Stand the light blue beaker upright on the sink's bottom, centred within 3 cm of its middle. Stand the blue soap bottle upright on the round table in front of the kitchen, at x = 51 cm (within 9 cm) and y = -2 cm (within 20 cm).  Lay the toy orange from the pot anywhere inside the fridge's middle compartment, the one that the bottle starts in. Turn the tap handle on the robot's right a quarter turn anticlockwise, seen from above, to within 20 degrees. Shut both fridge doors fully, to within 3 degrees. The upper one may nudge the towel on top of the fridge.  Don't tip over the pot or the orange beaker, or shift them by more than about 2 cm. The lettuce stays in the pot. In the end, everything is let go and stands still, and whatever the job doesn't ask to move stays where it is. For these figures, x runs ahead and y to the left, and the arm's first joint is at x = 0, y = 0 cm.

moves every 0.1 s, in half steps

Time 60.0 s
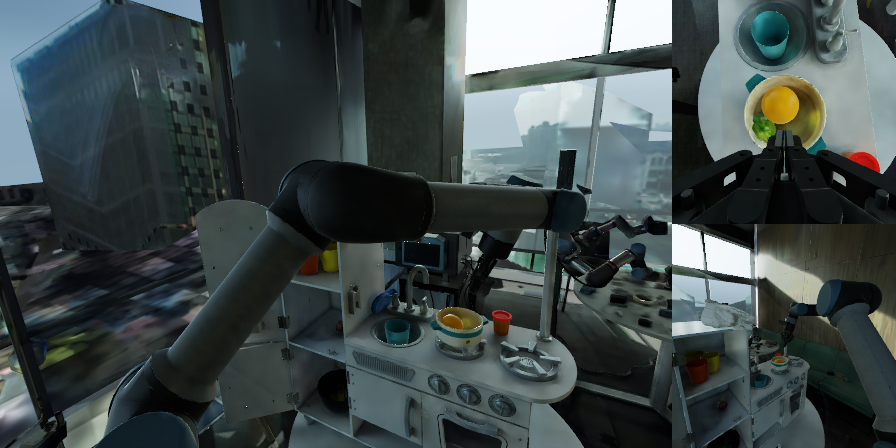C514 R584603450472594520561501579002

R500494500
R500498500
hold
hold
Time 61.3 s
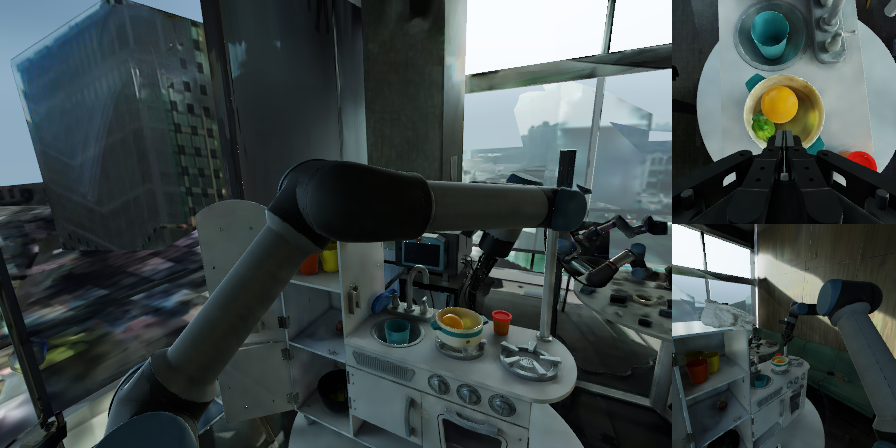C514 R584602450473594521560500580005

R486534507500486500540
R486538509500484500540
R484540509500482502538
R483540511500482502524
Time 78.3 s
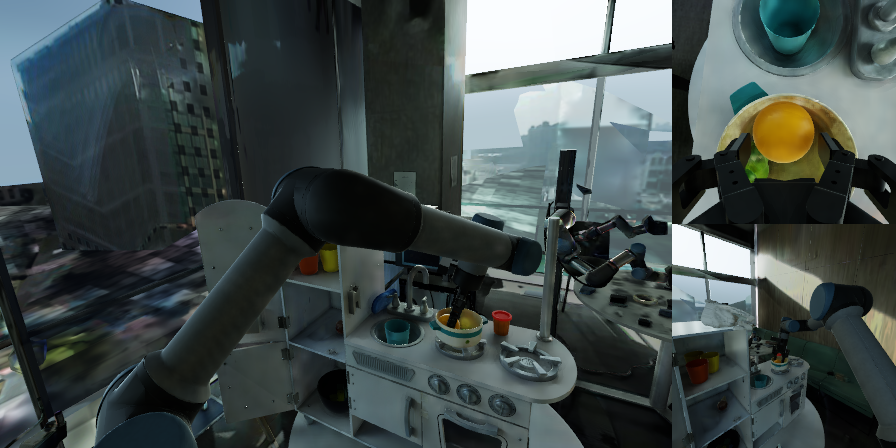C514 R572629457475596512545500589060

R491524504502504502500
R493520503
R495516503502516502500
R499512504503526505500
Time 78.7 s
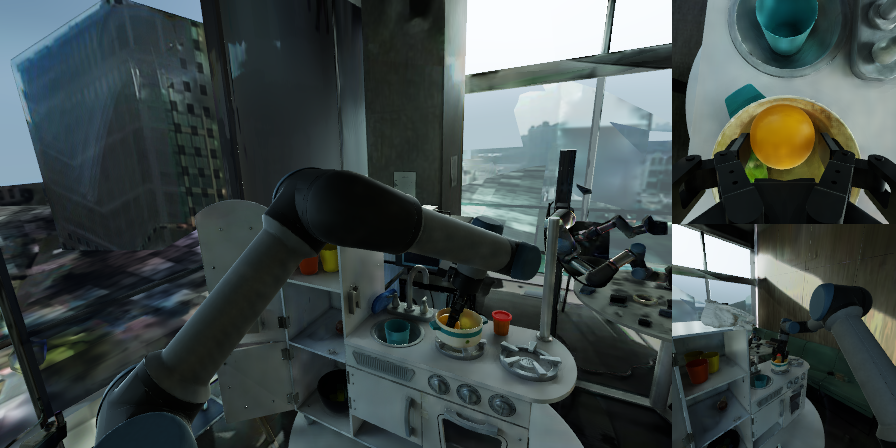C514 R572631458475596513547500588060

R501510504505538507500
R503508505508548510500
R505506507508554512500
R505502507510558512500
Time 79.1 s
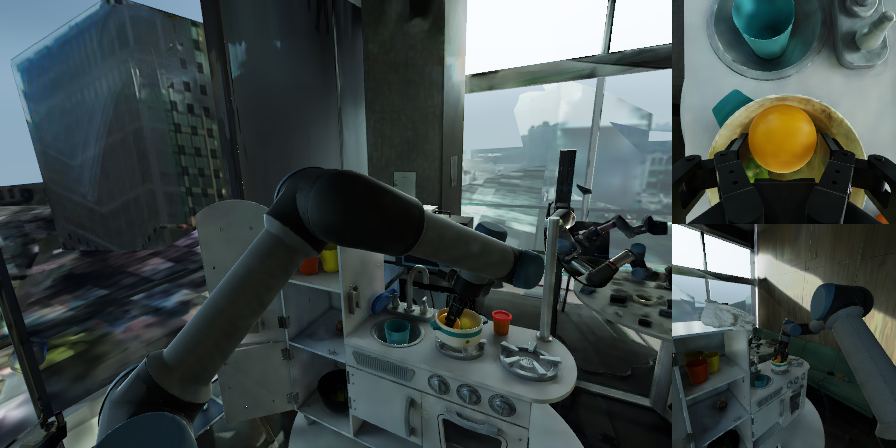C514 R572633459475595520562500578060

R505502507508548510500
R503502505507538507500
R503502505507526506500
R501502504505520505500
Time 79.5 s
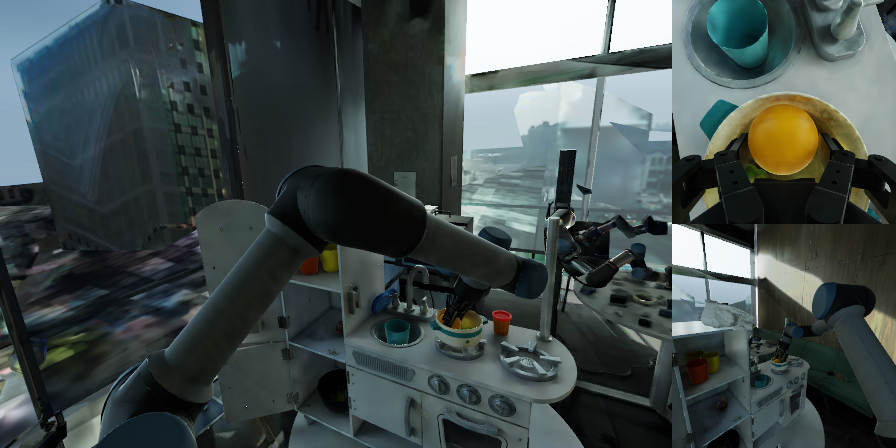C514 R573634459475593527574500567060

R501500504505514503500
R500500502504510503500
R500500502504508503500
R500502502504506503500
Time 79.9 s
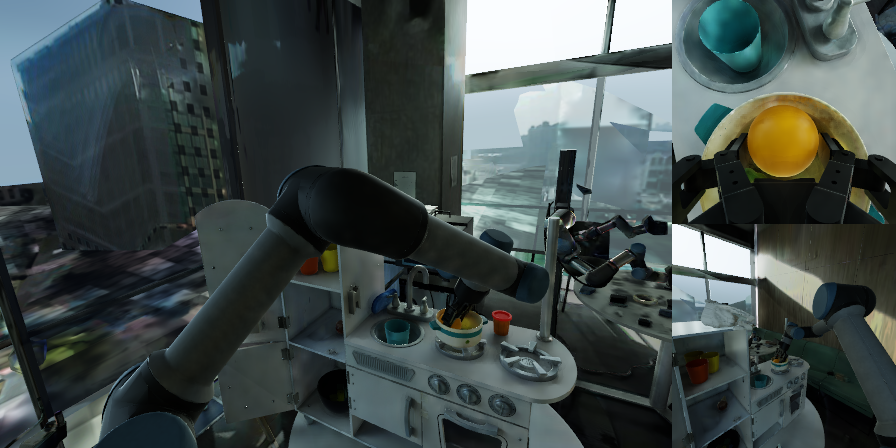C514 R573634460475592530578500563060

R500502502504504503500
R500504502504504503500
R498506502
R498508502504504503500
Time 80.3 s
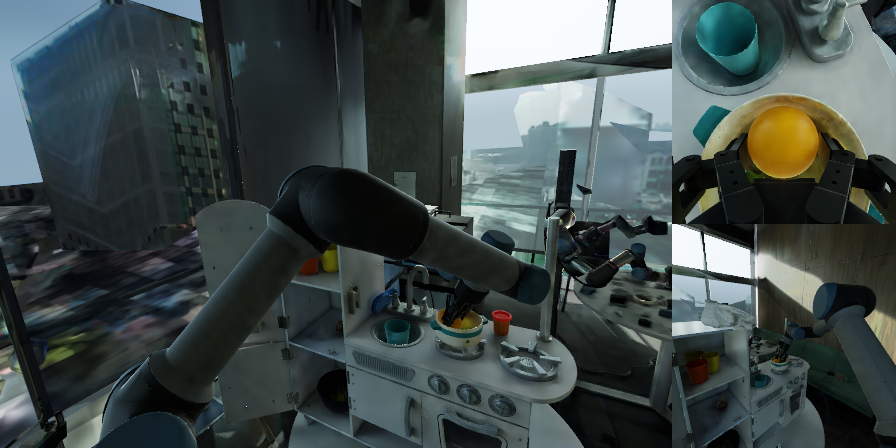C514 R573634461475591532579500562060

R498510502
R496508501
R496508499
R496508497
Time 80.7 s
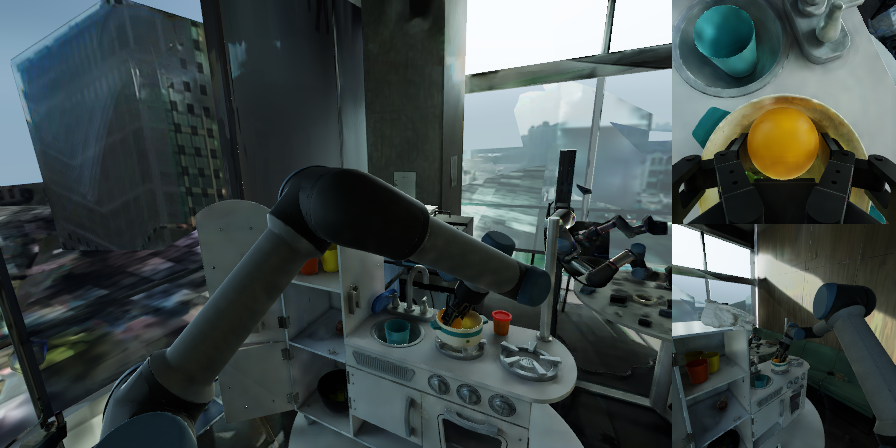C514 R573634461475591533579499561060

R496508497
R496508497
R496508497
R496508497
R496508497
R496508497
R496508497
R496508497
R496508497
R496508497
R496508497500500502460
R496508497500500502460
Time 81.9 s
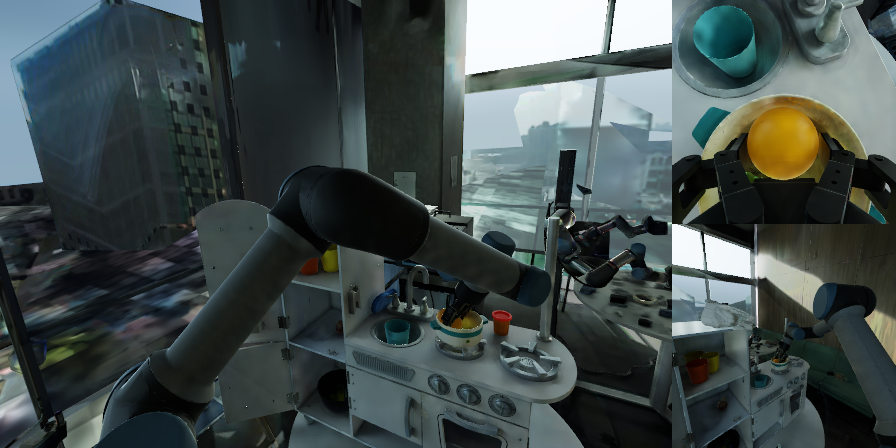C514 R573634461475591534579499561060

R496508497500500502460
R496508497
R495504495500500502460
R495504495500500502460
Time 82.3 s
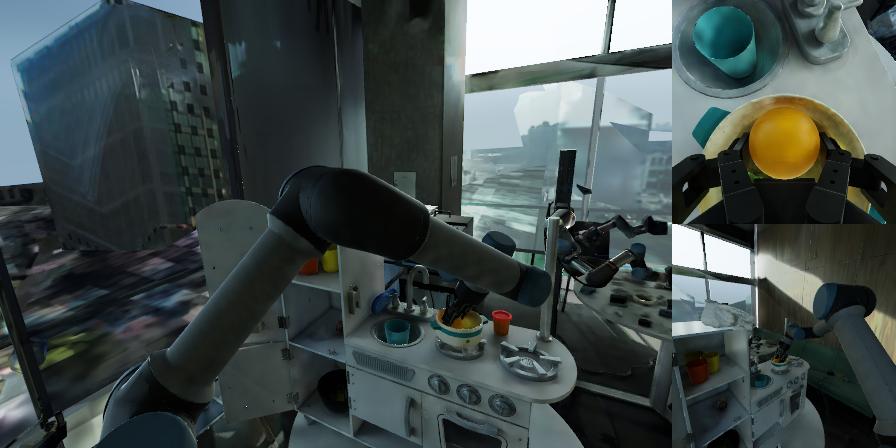C514 R573634461475591534579499561056

R495504495500500502460
R500500500
hold
hold
hold
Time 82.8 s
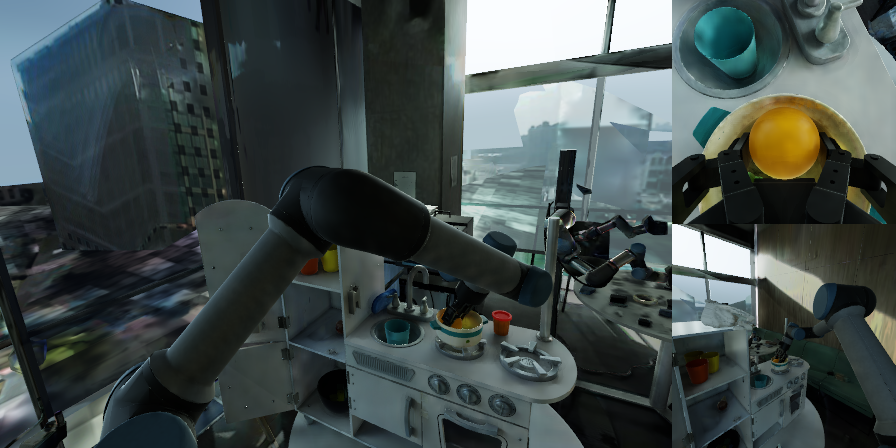C514 R573634461474590534580500561056

hold
hold
hold
R505470497
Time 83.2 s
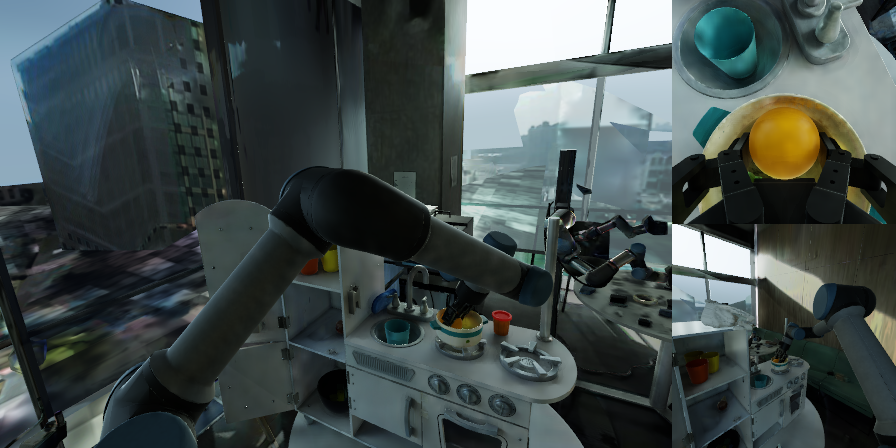C514 R573634461474590534580500561056

R511402486
R513336474
R514312470
R510344473
